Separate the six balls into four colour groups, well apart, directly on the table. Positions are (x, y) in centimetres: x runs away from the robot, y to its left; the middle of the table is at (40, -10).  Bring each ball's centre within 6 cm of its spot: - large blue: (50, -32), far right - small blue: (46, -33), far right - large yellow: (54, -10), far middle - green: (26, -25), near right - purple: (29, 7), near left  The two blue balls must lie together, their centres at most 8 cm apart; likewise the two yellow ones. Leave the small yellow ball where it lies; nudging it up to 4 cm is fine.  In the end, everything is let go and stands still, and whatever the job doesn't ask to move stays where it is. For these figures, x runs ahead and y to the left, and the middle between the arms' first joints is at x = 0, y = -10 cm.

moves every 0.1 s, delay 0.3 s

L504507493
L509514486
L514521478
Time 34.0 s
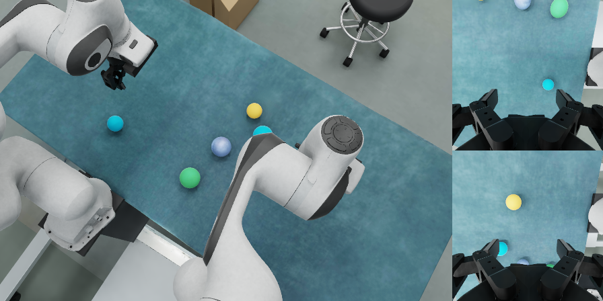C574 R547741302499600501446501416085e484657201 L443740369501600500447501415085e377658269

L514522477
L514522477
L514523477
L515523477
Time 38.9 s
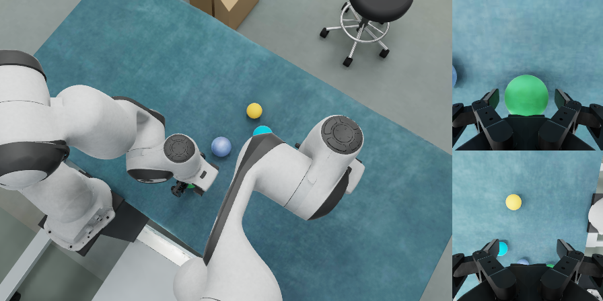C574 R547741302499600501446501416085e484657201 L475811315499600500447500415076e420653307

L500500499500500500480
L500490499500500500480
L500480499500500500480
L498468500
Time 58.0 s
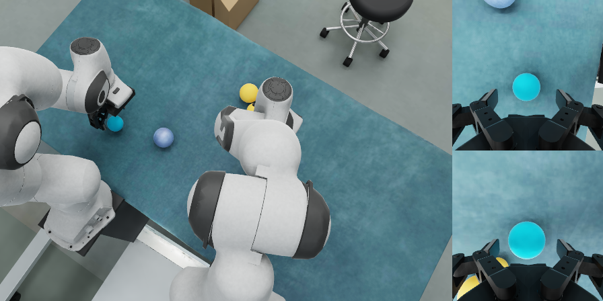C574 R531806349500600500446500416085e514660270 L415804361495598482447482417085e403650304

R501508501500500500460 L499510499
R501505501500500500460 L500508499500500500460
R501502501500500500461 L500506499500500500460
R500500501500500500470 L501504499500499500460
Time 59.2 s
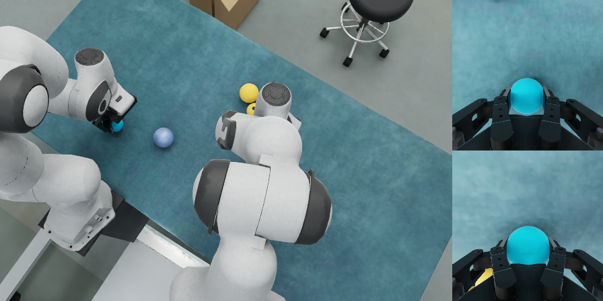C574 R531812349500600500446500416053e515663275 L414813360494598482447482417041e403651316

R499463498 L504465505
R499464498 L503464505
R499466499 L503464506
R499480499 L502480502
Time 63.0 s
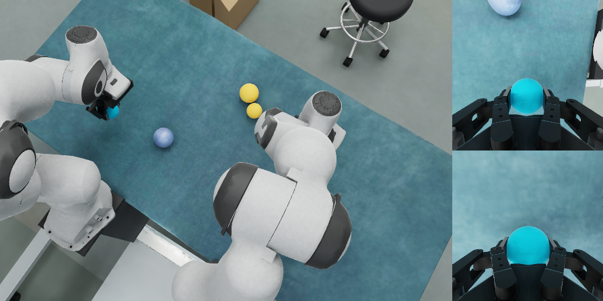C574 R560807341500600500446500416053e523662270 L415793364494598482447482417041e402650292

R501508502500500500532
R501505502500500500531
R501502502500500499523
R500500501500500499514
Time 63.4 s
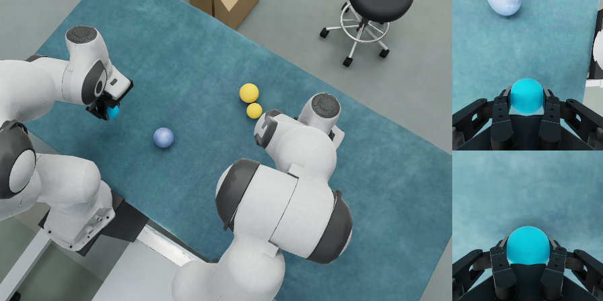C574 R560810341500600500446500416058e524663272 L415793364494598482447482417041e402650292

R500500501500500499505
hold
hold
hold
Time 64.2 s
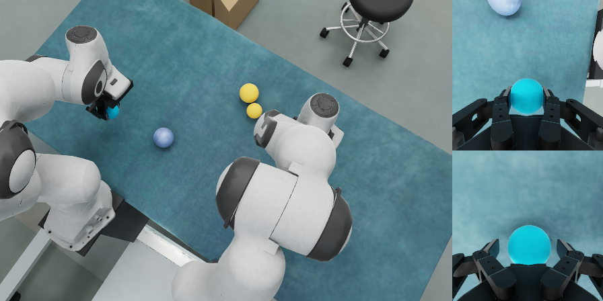C574 R560811342501600500446500416085e524663273 L415793364494598482447482417041e402650291

R500490500 L509495499
R500480500 L517490498
R502468497 L529490495
R504466494 L533494493501500500490
R509470489 L535499491
R513473486 L533500492502499500490
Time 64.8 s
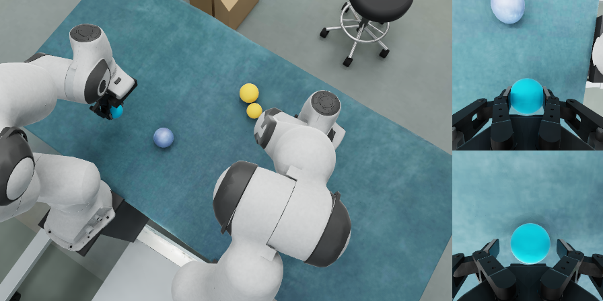C574 R560805342501600500446501416085e522661270 L420791363495598482447482417041e401650289

R518479481 L533500492
R520483479 L534501492
R522491476 L535502492501500500490
R523494476 L535502493
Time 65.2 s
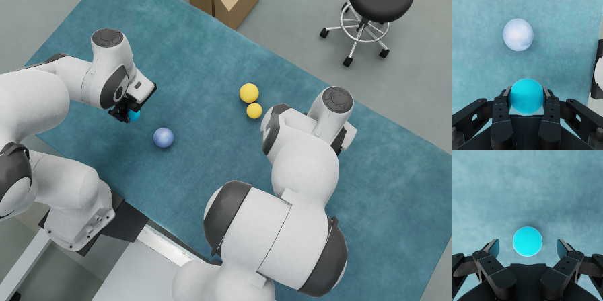C574 R564793338501600500446500416085e519656260 L434789360495598483447483417041e402650288

R524497476 L534502492502500500490
R523498477 L534501492
R523499477 L535501492502499500490
R523499477 L535502492
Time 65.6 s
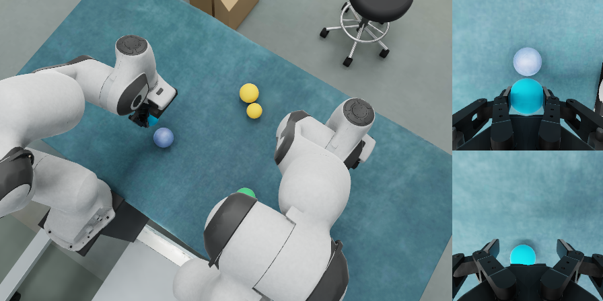C574 R574789328501600500446500416085e519654254 L448789356495599485447485417041e403650290

R524498477 L534502493501500499490
R523498477 L534502493501500499490
R523498477 L534501493
R523498477 L535502491502499500490
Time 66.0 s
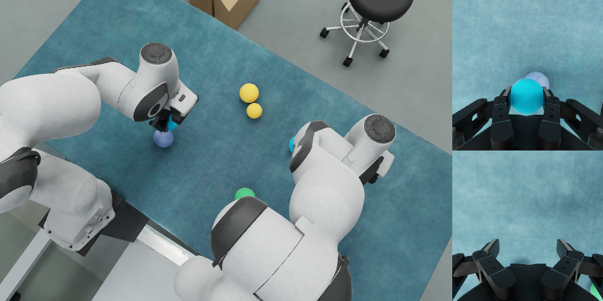C574 R584789318501600499446500416085e521654252 L462789353496599487447487416041e406650293

R523498477 L534502492
R523498477 L534502493
R523499478 L534501493501500500490
R523499479 L535501494
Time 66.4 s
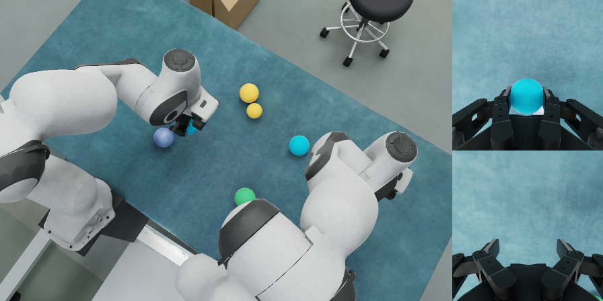C574 R594788308501600500446500416085e523654250 L477789349497599488447489416041e410650299

R520500483 L534502492502500500490
R517500486 L535502492
R513500489 L535502492502500500490
R512500490 L535501492
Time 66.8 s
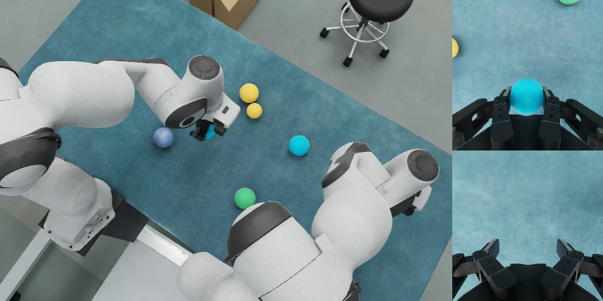C574 R603788298501600500446500416085e525654248 L491789346497599490447490416041e415651306

R509499492 L534501493
R508500494 L534501493501500500490
R506500495 L535501493502500500490
R506500496 L535502492
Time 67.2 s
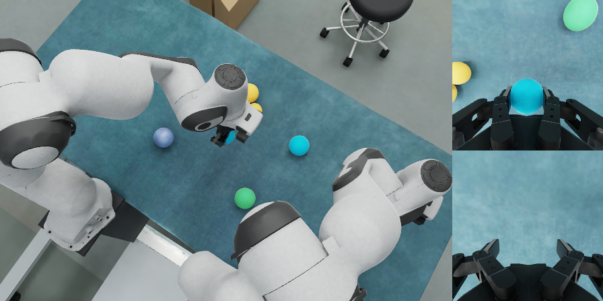C574 R609788293501600500446500416085e527654248 L505790342497600492447492416041e420654314

R506500496 L535501492502499500490
R506500496 L535502494
R505500496 L534501493
R505500496 L535501493501500500490
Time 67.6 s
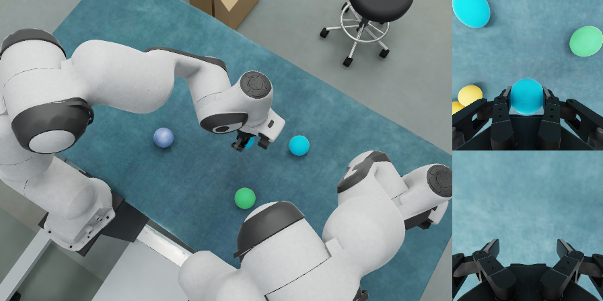C574 R611787291501600500446500416085e527655248 L519790338498600494447493416041e427658321

R503500498 L535501493
L535502493502500500490
L535502493
L535501493502500500490
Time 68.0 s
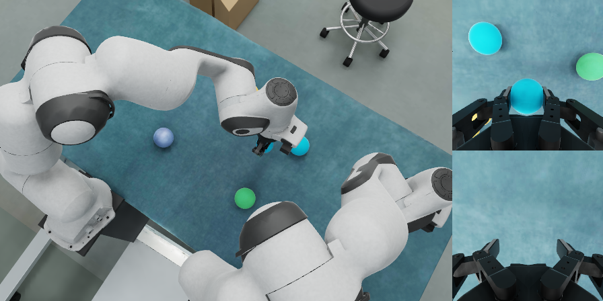C574 R613787289501600499446500416085e528655248 L533790335498600495447495416041e435663325

L535502493
L536503493502499500490
L535508494
L534512494502500500490
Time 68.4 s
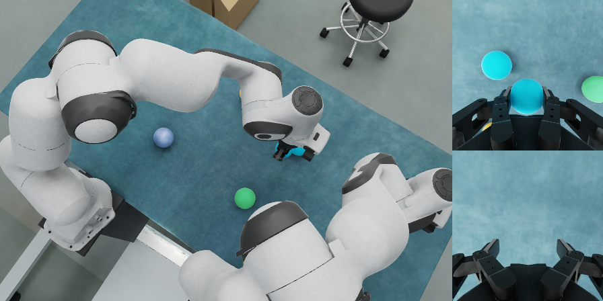C574 R613787289501600500446500416085e528655248 L545790332498600496446496416041e443669327

L529519494
L526524495502499499490
L517526498
L511525500
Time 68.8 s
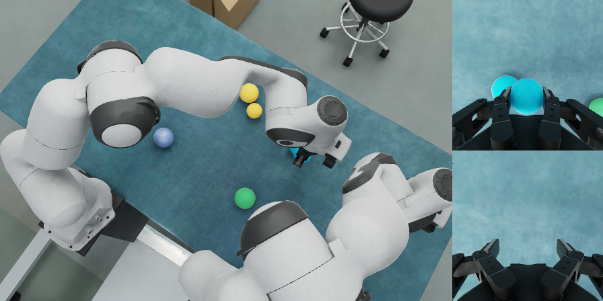C574 R613787289501600500446500416085e528655248 L560793328498600499446498416041e453678327

L504514501
L503511501
L502512500
L502511500
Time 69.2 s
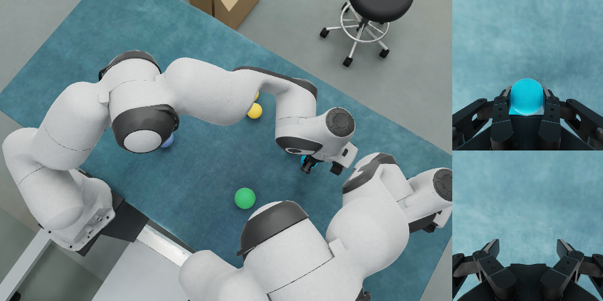C574 R613787289501600500446500416085e528655248 L566803327499600500447499415041e460686327

L502511500
L502508501
L502507501
L502508500
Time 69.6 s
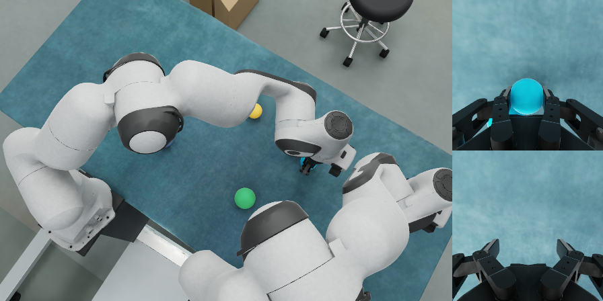C574 R613787289501600500446500416085e528655248 L566807327499600500447499415041e462688328

L502507501
L501505500
L502506500
L502506500
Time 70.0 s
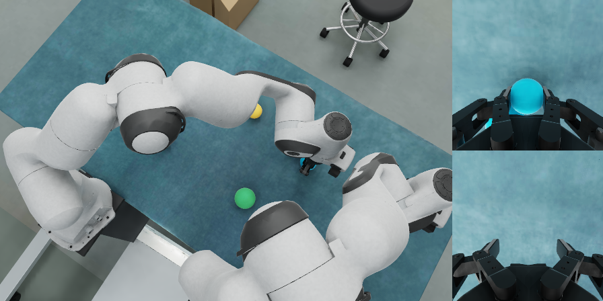C574 R613787289501600500446500416085e528655248 L566809327499600500447499415041e462690328

L502508501500500500540
L501509500500500500540
L502506501500500499540
L502502500500500499534
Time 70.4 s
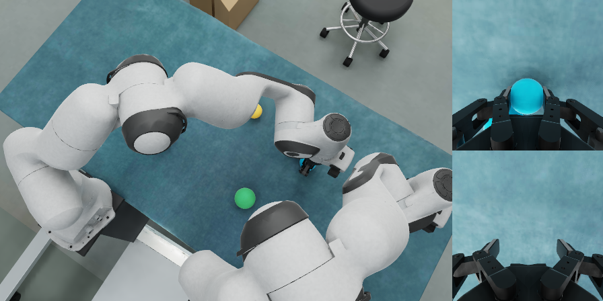C574 R613787289501600500446500416085e528655248 L566811327499600500447499415041e463691328

L501501500500500499525
L500501500500500500515
L500501500500500500506
hold
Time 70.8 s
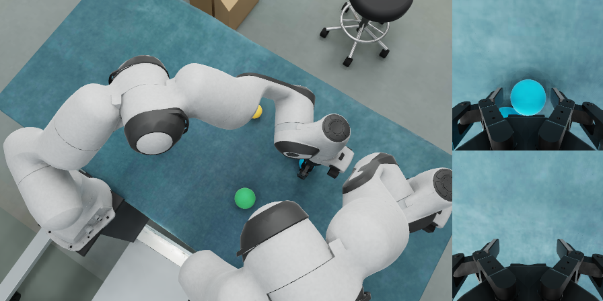C574 R613787289501600500446500416085e528655248 L566813327499600500447499415074e463692328

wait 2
L501490500
L501479500
L499467500
L498464500
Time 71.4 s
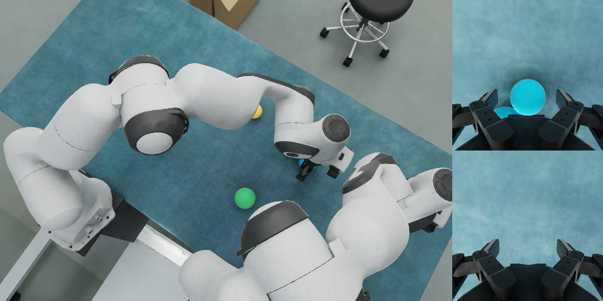C574 R613787289501600500446500416085e528655248 L566813327499600500447499415085e463691328

L497466499
L498467499
L498466499
L498465499
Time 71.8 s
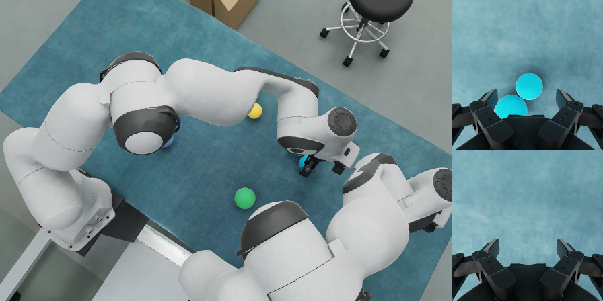C574 R613787289501600500446500416085e528655248 L567800327499600500447500415085e460685327

L499468499
L499472499
L499485499
L499496499
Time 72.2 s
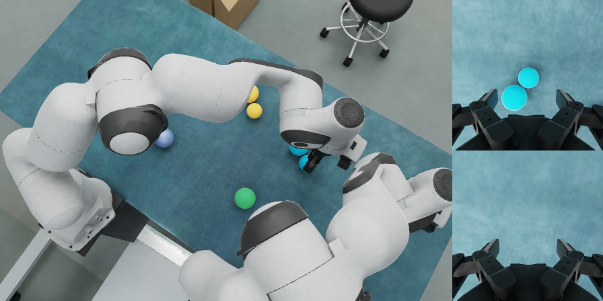C574 R613787289501600500446500416085e528655248 L567786327499600500447500415085e456679325

L499503499
L500502500
hold
hold
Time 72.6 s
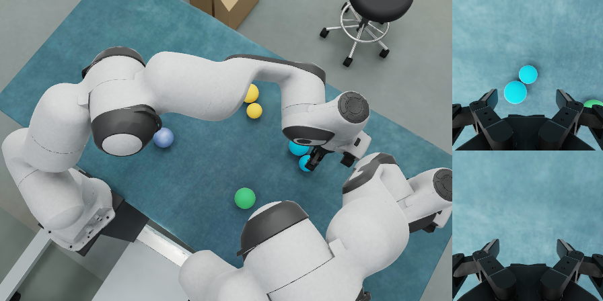C574 R613787289501600500446500416085e528655248 L567780327499600500447500415085e454677324

hold
hold
hold
hold
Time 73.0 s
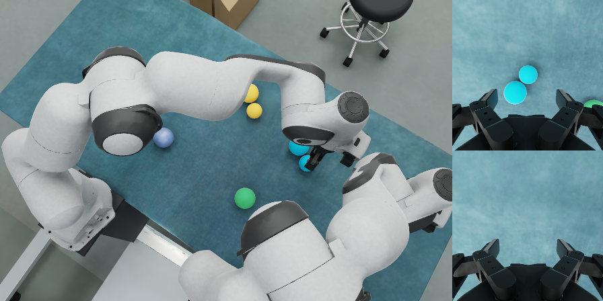C574 R613787289501600500446500416085e528655248 L567780327499600500447499415085e454677324

hold
hold
hold
hold
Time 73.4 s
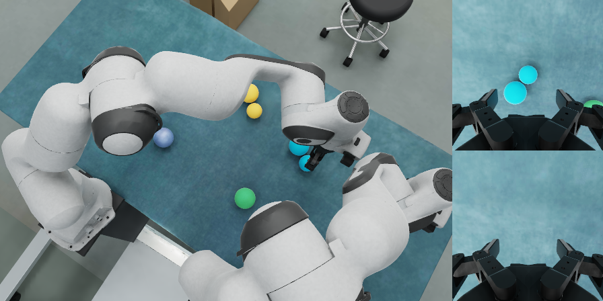C574 R613787289501600500446500416085e528655248 L567780327499600500447499415085e454677324

hold
hold
hold
hold
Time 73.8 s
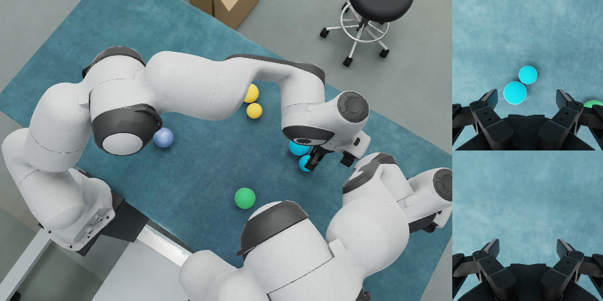C574 R613787289501600500446500416085e528655248 L567780327499600500447499415085e454677324

done
